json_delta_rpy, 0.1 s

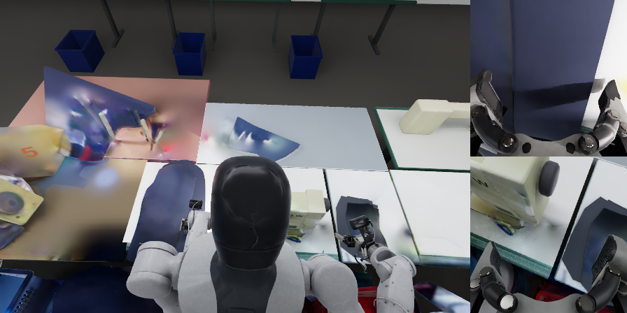R 249 -455 248, 76 29 -58, 37 -93 2, 121. L 305 248 20, 19 28 -94, 3 -96 -28, 121. Camera -126 8 1301, 57 3 -82, 5 -100 0

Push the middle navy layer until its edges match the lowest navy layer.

{"left": {"position": {"x": 0.9, "y": 5.9, "z": -0.5}}}
